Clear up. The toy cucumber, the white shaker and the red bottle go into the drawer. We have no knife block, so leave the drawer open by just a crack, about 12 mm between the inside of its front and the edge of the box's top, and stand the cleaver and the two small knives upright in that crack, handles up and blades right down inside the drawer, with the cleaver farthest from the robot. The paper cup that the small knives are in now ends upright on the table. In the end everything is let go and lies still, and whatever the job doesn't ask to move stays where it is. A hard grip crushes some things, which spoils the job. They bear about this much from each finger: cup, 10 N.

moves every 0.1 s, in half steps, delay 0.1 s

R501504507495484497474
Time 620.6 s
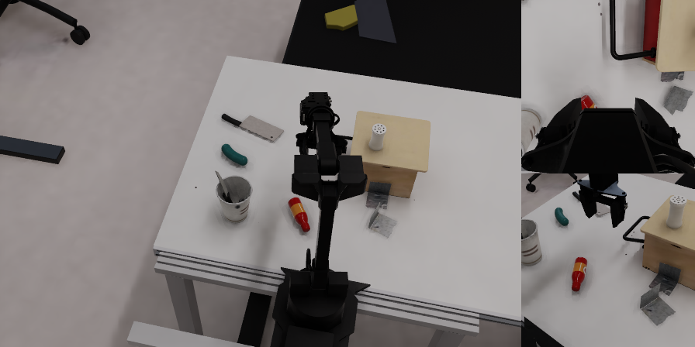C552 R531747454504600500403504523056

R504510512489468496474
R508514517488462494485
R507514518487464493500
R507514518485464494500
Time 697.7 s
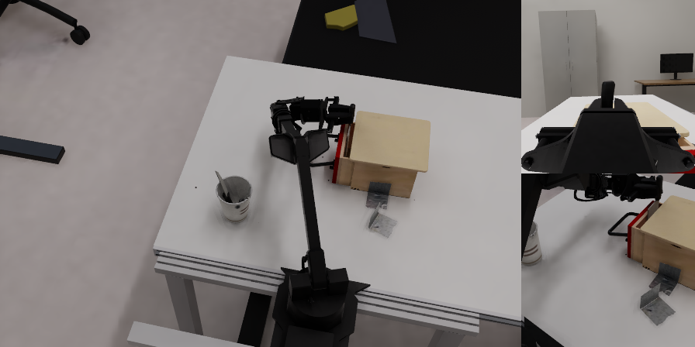C552 R549743481595478477523497597013

R506510501
R504506499
R504504499
R504504499
R504506499
R503504500
R503506500
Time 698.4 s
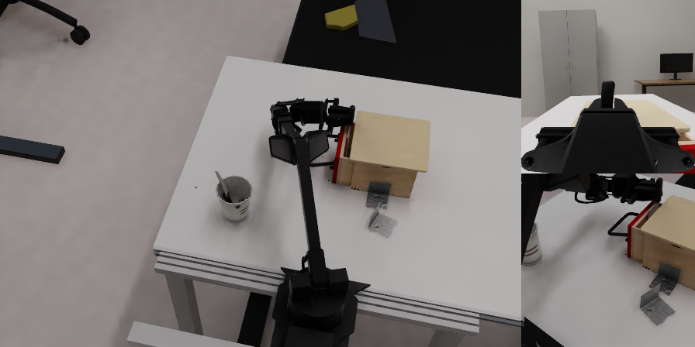C552 R549744481595478477523498597013

R503504500
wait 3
R500502500501500502514
R500502500501500502514
R500500500500500500511
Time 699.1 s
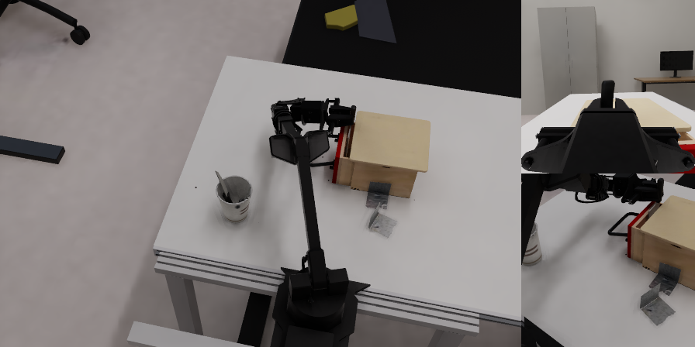C552 R550745481595480477523498597019

R500496500
R500496500
R500496500
hold
R472488500497498500500
R443476500493494501500
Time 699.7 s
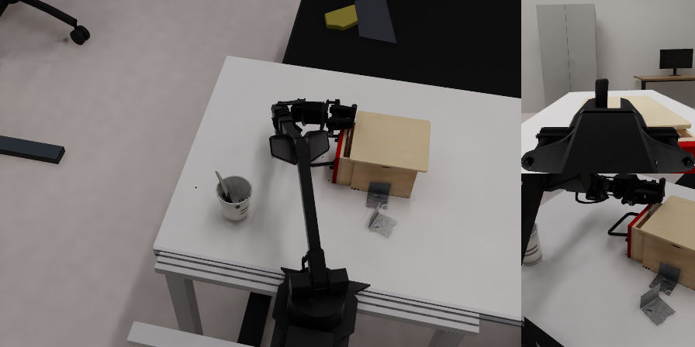C552 R550746481595481477523498597026

R439474501493492501500
R431460491494478505505
R434450482492464509505
R433444475487460513500
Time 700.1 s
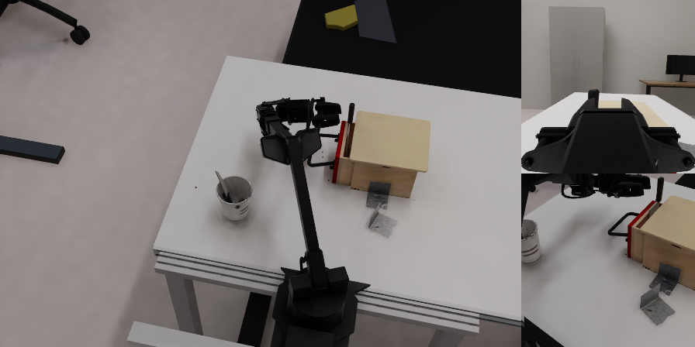C552 R541741480597480486515505599029

R432442470486462514500
R430452467486462514500
R427462464486460514500
R450476476492474509500
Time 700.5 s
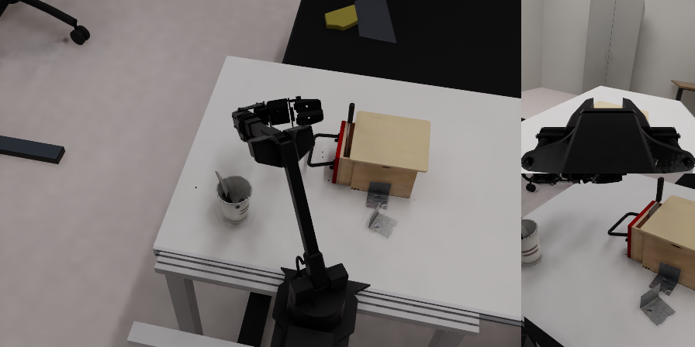C552 R530732475599489512490515598030

R449486475492476509500
R438496468486470511500
R452494472491476508500
R443492471492472509500
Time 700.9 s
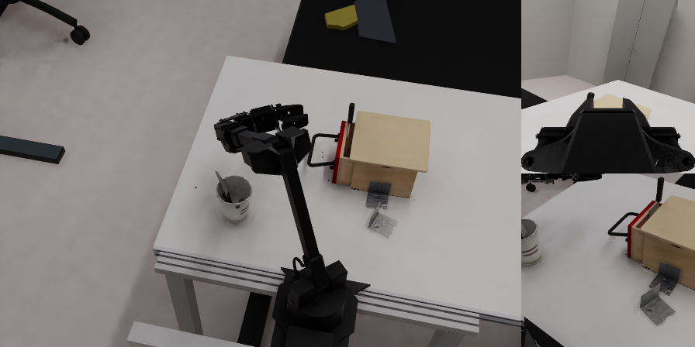C552 R522730470596496529473521594030

R435498465488468510500
R450498471491476508500
R442498470489474509500
R437500464485468510500
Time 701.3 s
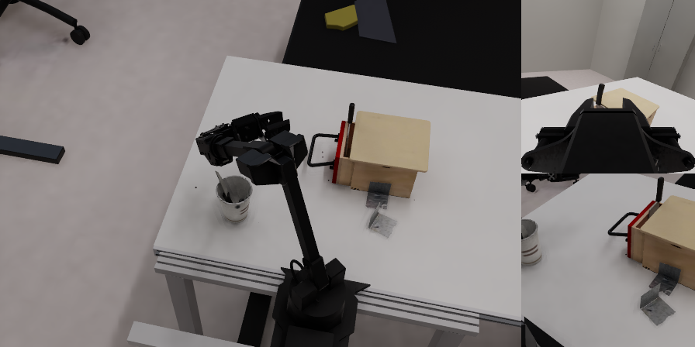C552 R512730465590504544457524587030

R449496469491474508500
R444496469492472509500
R437500464486468511500
R451498468488476507500
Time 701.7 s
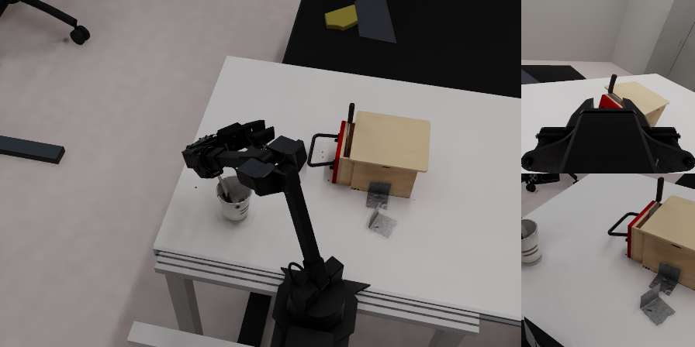C552 R503730460581513558441528576030

R445496467491474508500
R437502461488468510500
R451500468491474508500
R447498466489472509500
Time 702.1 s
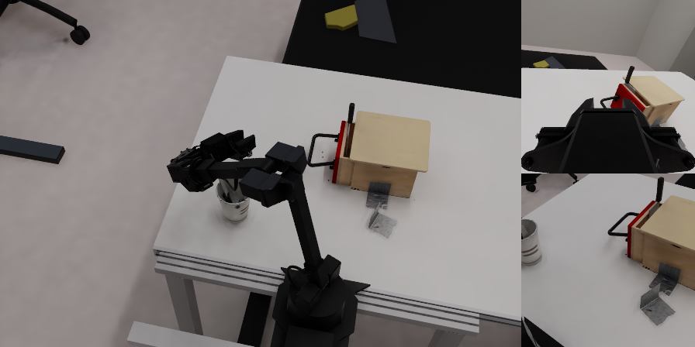C552 R493730454569522569428529563030

R441500463485470510500
R449498466489474509500
R456504468491474508500
R460510470489474506500
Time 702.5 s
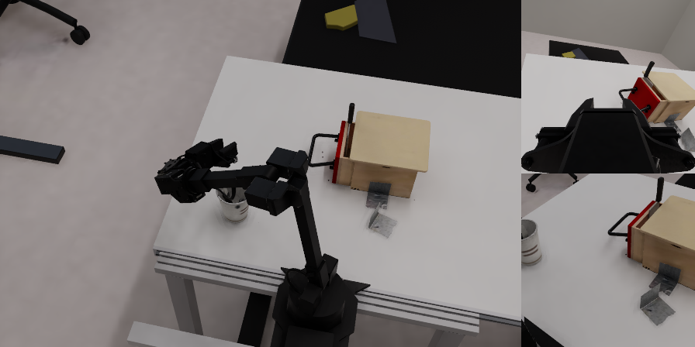C552 R484731450555531577417529548030

R463510473489478506500
R474506480494484505500
R483510485495486504500
R488516489494486505500
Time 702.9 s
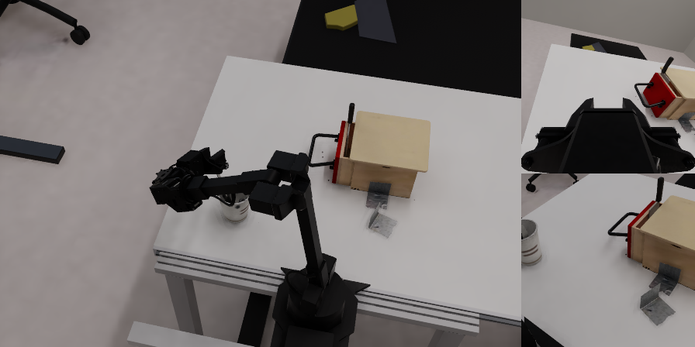C552 R479733446544537582411528536030

R491518492495486504500
R492514491497488505500
R494514492497490505500
R492512493498490504500
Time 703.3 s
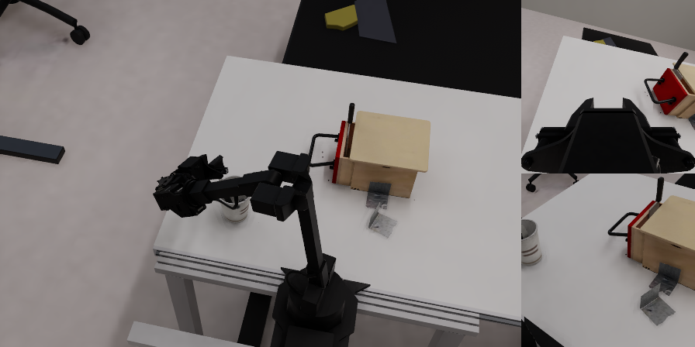C552 R477736445538541583408527528030

R492512493498488504500
R493508495498490501500
R496502495
R496498495
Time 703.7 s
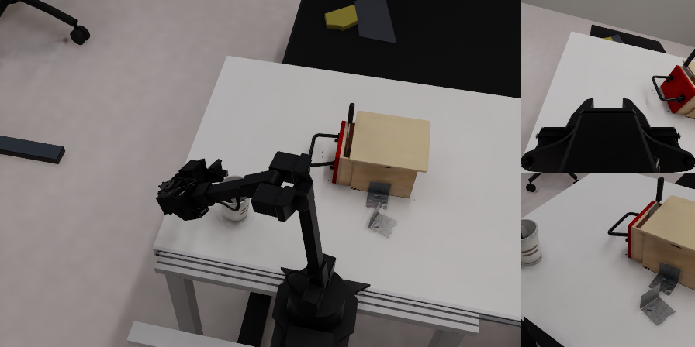C552 R477739445533543584406526524030

R497498497
R497498497
R497498497
hold
hold
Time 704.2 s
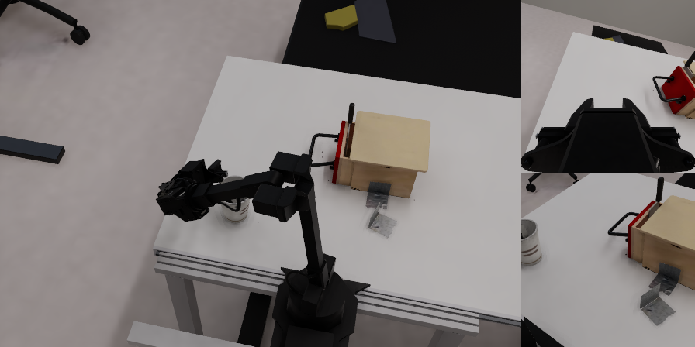C552 R476738445532543584406526523030

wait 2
R511522504
R522540511499502498500
R524548511
R523546512
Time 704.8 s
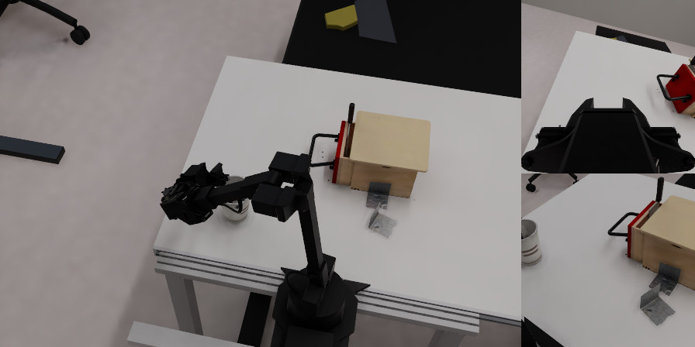C552 R477742445530543585405524521030

R518536509
R513526507
R508516507
R507510505
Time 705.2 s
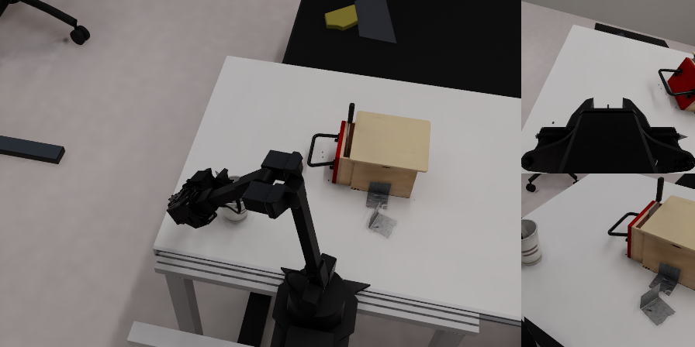C552 R479748446530543585405525521030

R507506505500504500470
R505506503500504500470
R505504503499502498484
R505504503
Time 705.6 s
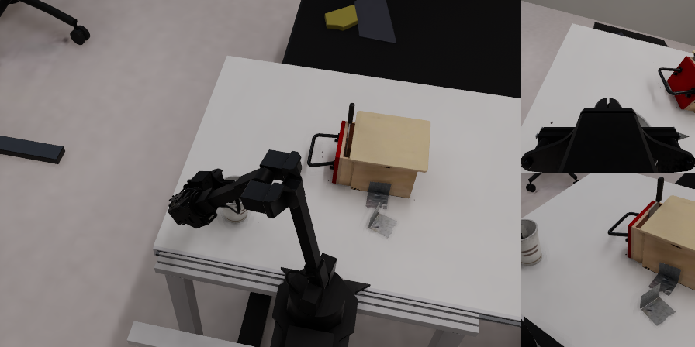C552 R480748446531543585406525522002

R504504502
R504502502
R501472502
R501442502500504500499
R500414500504504505499
R495398497503502507499
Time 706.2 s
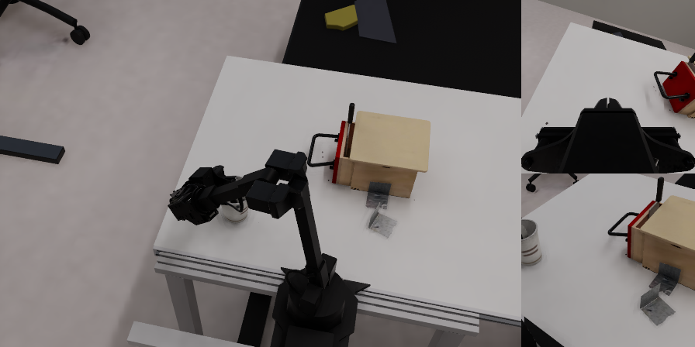C552 R480744447532544584407529521002

R493392495503500507499
R493392495503500507499
R496432495502500509499
R496472495502500509499
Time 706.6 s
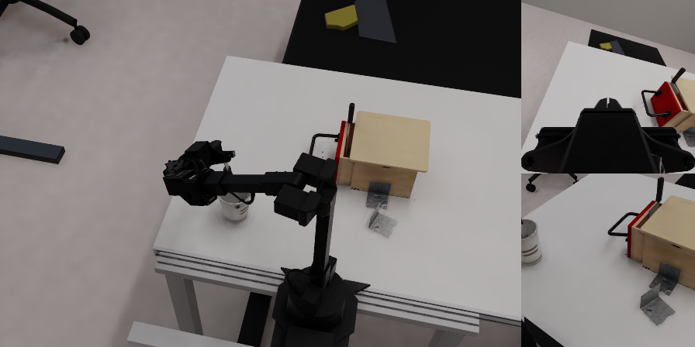C552 R480726447532543585406528522002

R498490494
R496492495
R496494495
R498492494
R497492497
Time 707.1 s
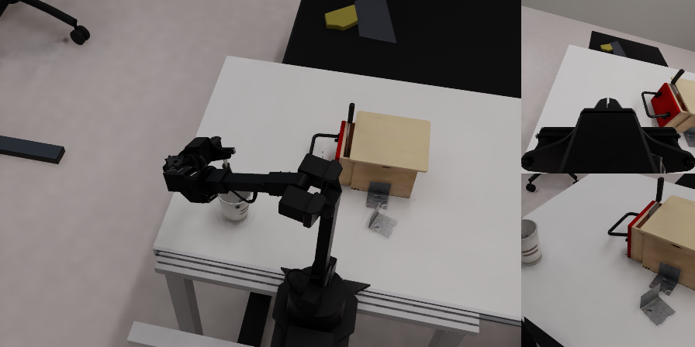C552 R480724447532543585406526522002

R499494498
hold
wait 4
R498502504489490493499
R499504508480478485499
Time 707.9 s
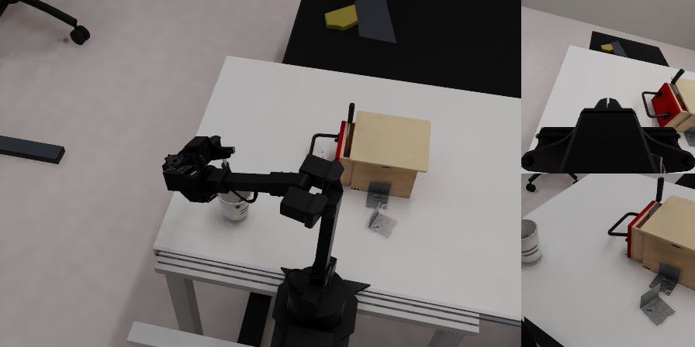C552 R480723447531544584406527521002

R499498514479476486499
R501494514479476486499
R501494514480476488499
R501494514480478488499
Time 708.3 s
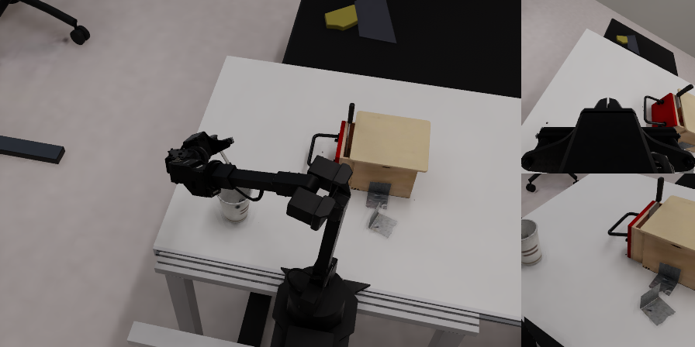C552 R479723448522554581409542497002

R501496514480478488499
R501496514481478487499
R501504514480478485499
R501510517477478485499
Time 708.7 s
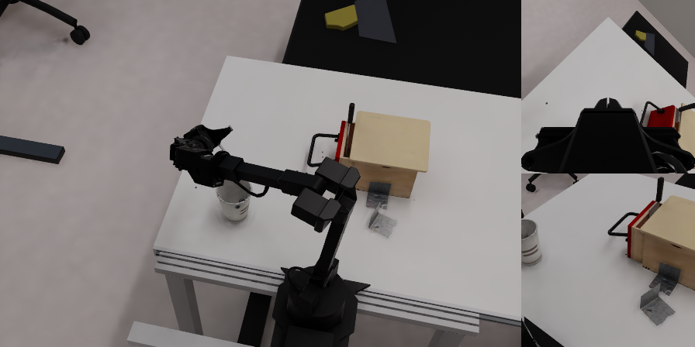C552 R478723449515565575418550474002

R501514520479478484499
R500518523480478485499
R500524526479478484499
R501530527479478484499
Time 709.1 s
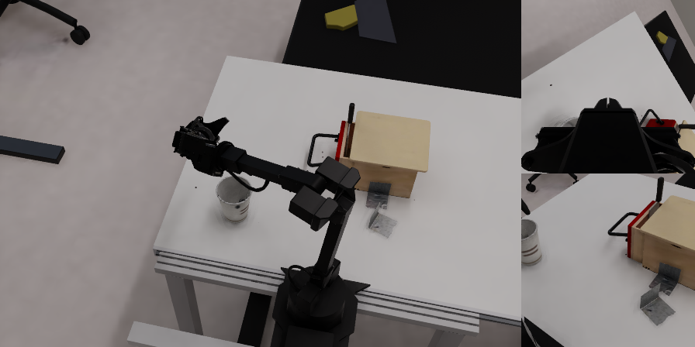C552 R477725452511574566432554451002

R500538528479478484499
R502542532478480482499
R499550534476480483499
R501554536478480482499
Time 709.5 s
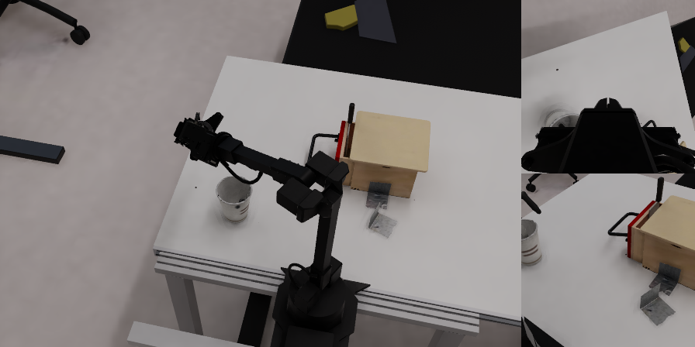C552 R475732456510583555450552431002

R504556533478480482499
R505556532476480480499
R504556533476480480499
R502558534476480480499
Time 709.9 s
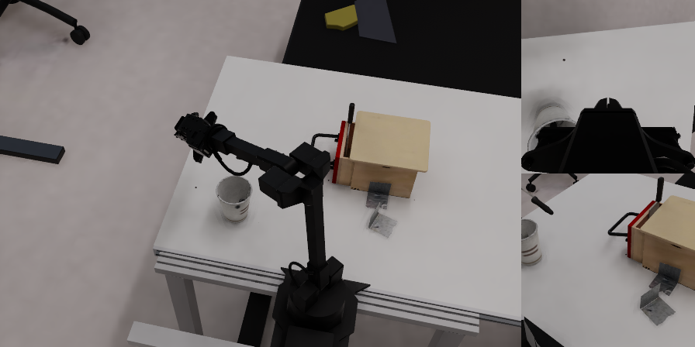C552 R473741461511589544471545416002

R505558532475480482499
R505558532475480482499
R505560532475482479499
R504560530475480479499
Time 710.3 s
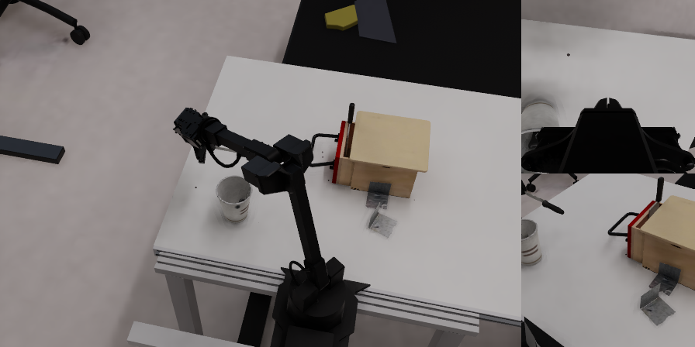C552 R472751466517593531493533406002

R504562530476478480499
R504560530476480480499
R505560529475480482499
R503560529475480482499
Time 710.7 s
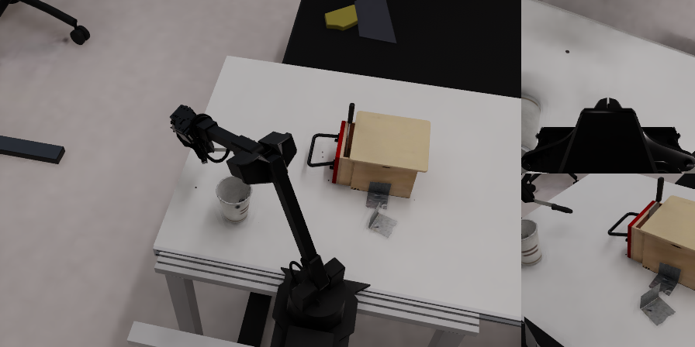C552 R470761471525595520514517402002

R508544519484490487499
R508540517490492490499
R508536517490490490499
R509536518491492489499
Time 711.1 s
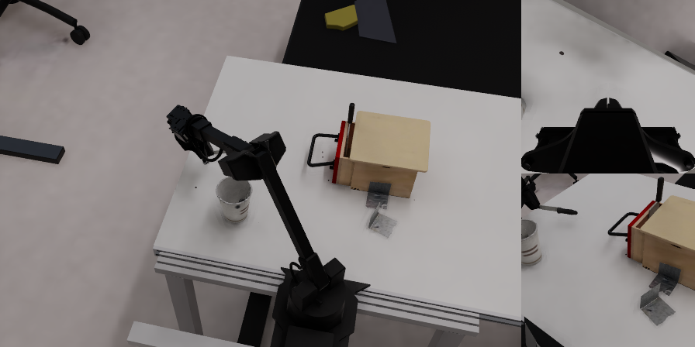C552 R470768475531594513526505403002

R512528511494496489499
R509524508
R509522508500500497499
R509522508
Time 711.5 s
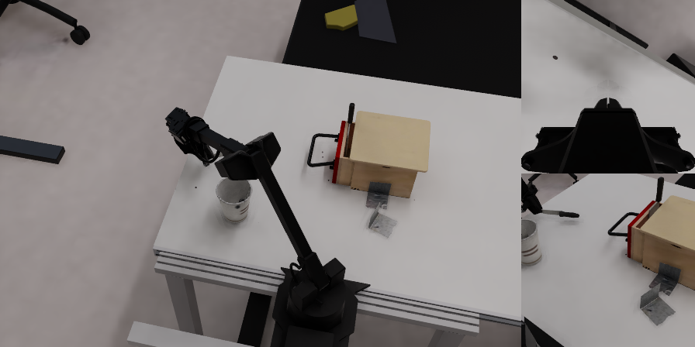C552 R470772476534594510528500404002

R508520509500498497499
R508522509
R508522509
R508516509
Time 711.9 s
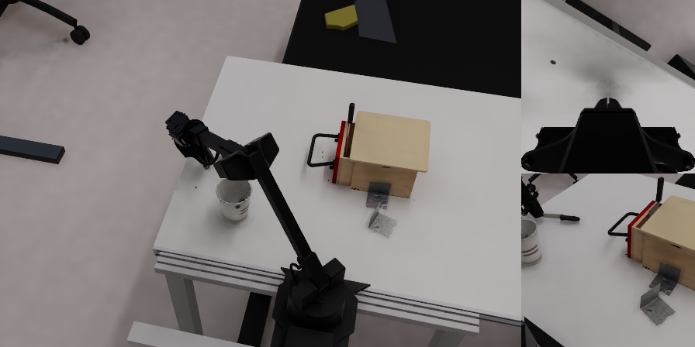C552 R470775475535593509529498404002

R508512509502500499515
R508508509503500500515
R508504509504500499511
R509504508
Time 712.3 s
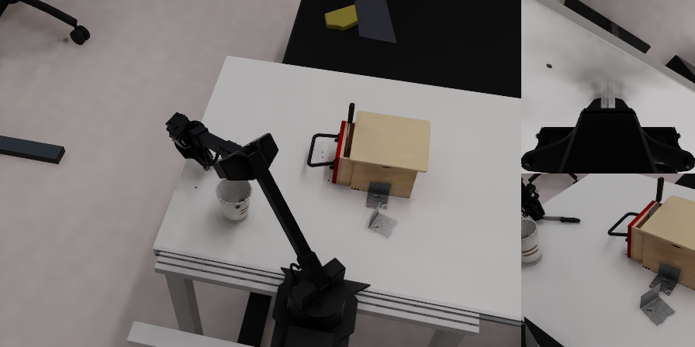C552 R469776476534594509529499404015

R511506507
R507506505
R504504502
R503502500
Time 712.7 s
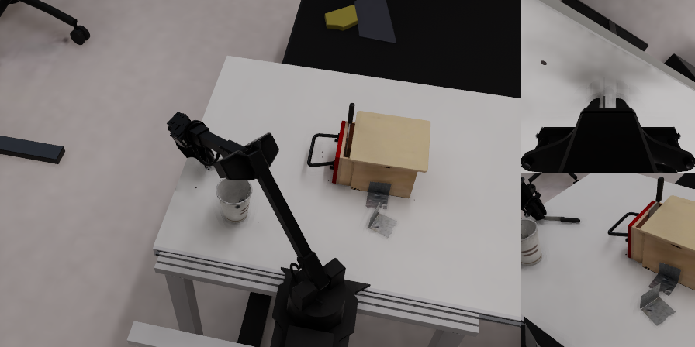C552 R470777477535593511530500405016

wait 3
R506476498495500507500
R512454496492500512500
R518460501491502528512
R521476506492504538512
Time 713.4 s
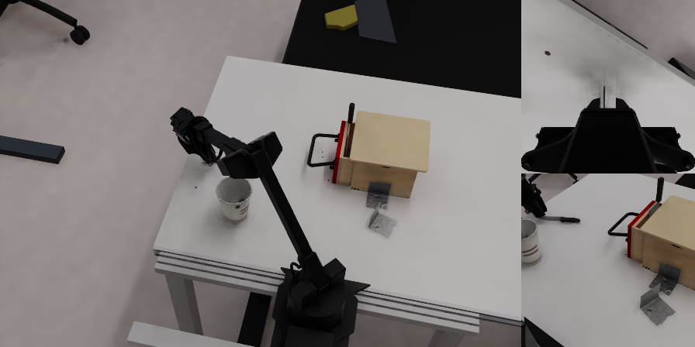C552 R471773477529595509531499405018

R529490510490504539507
R530490512490504539500
R530490509489506537500
R530490509489506537500
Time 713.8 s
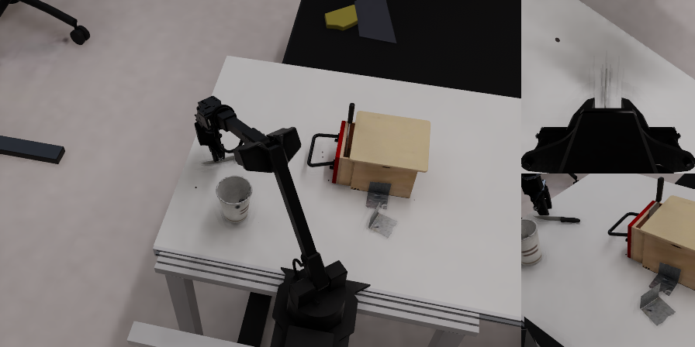C552 R474771478503600501532500405028

R532492508486506537500
R531492506486504537500
R531498503486504537500
R531502503483504537500
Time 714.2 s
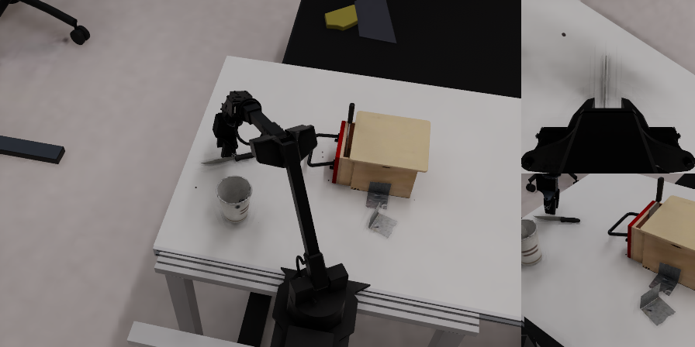C552 R478770479476597493532501405028

R531498506485504538500
R530492512487504539500
R530494512486506537500
R529496510486504537500
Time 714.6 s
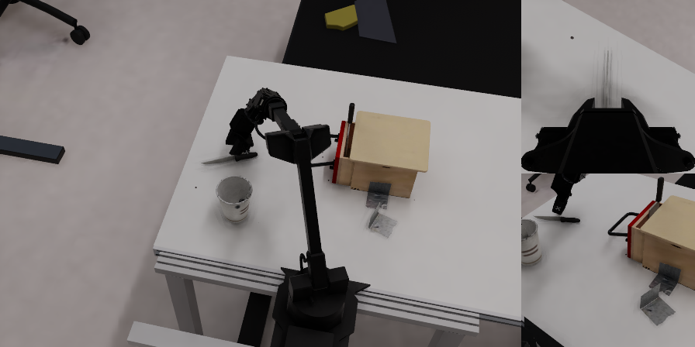C552 R483769480452586484531500405028

R526494510491502536500
R523496510491504530500
R519496508490502526500
R516496507492502525500
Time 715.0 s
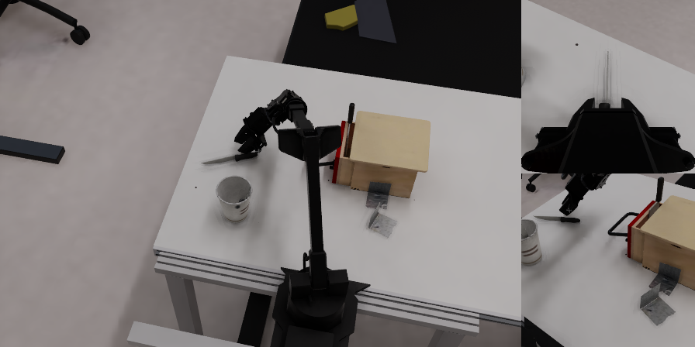C552 R487768481434572479530500405028

R514496504493502523500
R514494504492500525500
R512494506495500519500
R507498505499500511500
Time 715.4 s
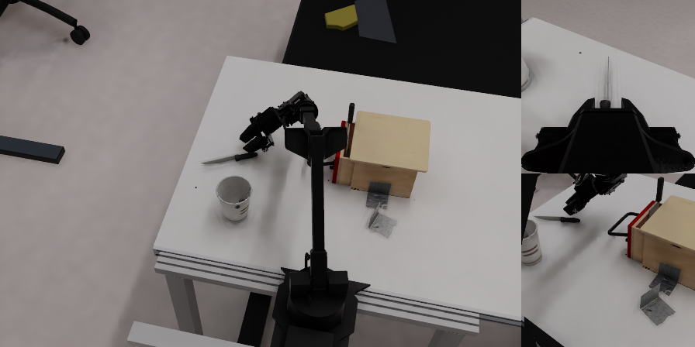C552 R490768482424561476530499405028

R501496502
R498494501
R496492501
R496492501
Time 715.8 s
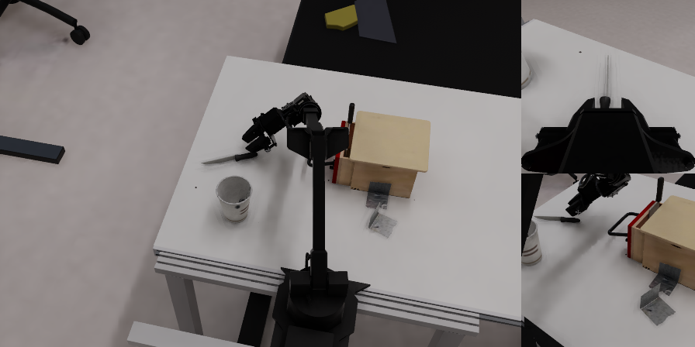C552 R490768482423559475530499405028

R496494501
R498496501
hold
hold
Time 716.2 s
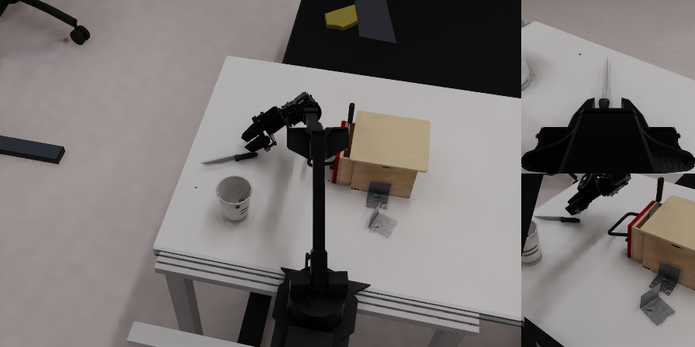C552 R490767482422558475530500405028

hold
R492510491502506499500
R485522484502512499500
R486536480497508497500
R493536485497504497500
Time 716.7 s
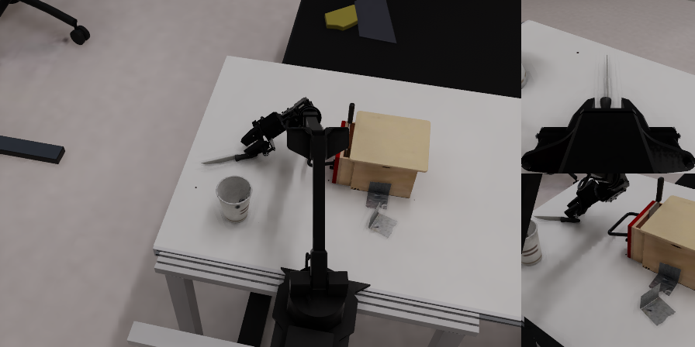C552 R490770481421557479526500403028

R493528495
R494520499500500500500
R496516501
R496512498
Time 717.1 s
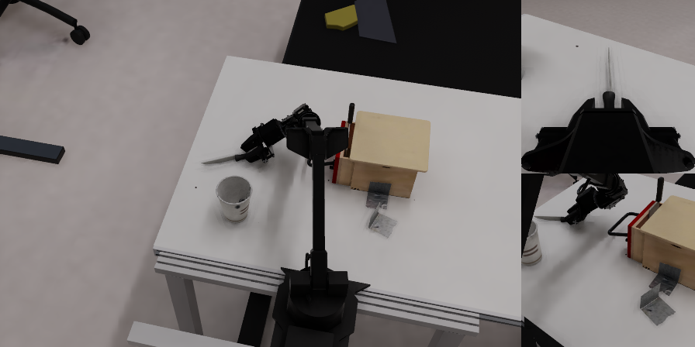C552 R489774480420557480525500403028

R494506499502502499473
R496502501502500499473
R496504498500500497486
R496504498500500497489
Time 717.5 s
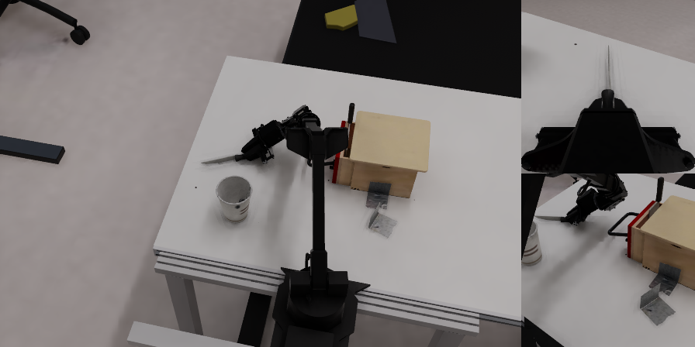C552 R489775481420557480524501403012

R497502500499500498489
R497502500499500498489
R499480493
R501458489496498498490
R502434493
R503420497
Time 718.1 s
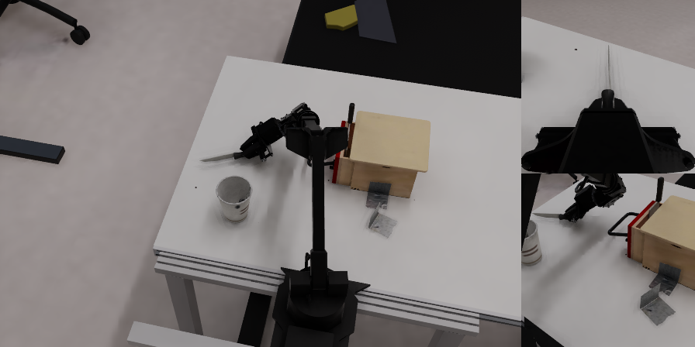C552 R489771480421558481524500403012

R503448497
R503478497
R503496495
R503498495
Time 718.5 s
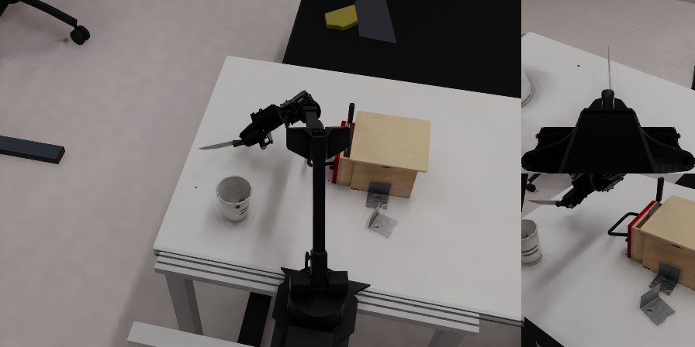C552 R489762481421558482524502403012

R503500495
R503500497
hold
hold
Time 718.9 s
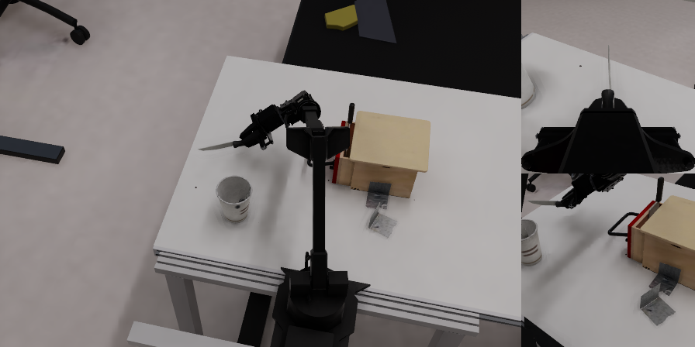C552 R489762480421558480525501403012

hold
R522488498511494488490
R539476497522490477490
R543462496528486475490
R544456498530486476490
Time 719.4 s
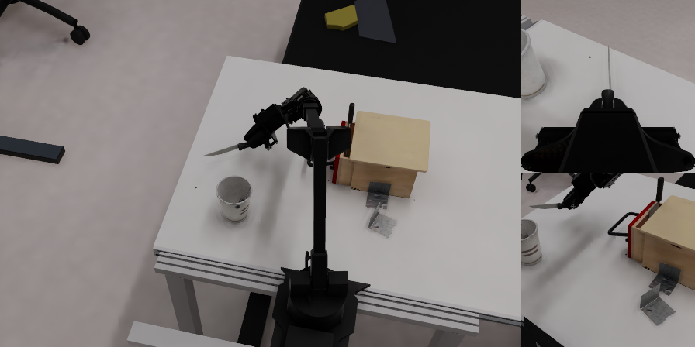C552 R492761478429567478532503405012

R546458496528488475490
R545460495528486475490
R543460496528486475490
R543460496528486475490
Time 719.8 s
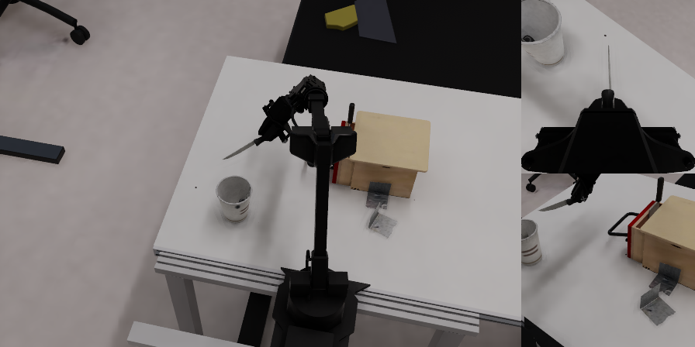C552 R501754476445582484544512411012

R543458496528486475490
R545458495528486475490
R545458495528486475490
R545460495527486476490
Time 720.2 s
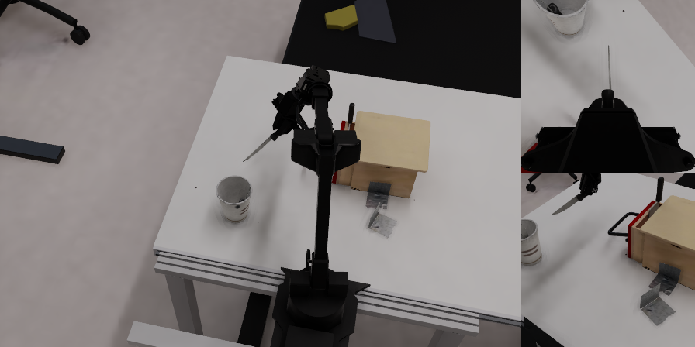C552 R509747474463593493557517419012

R543460493527486476490
R543460493527486473490
R543458493527484473490
R543456493528484475490
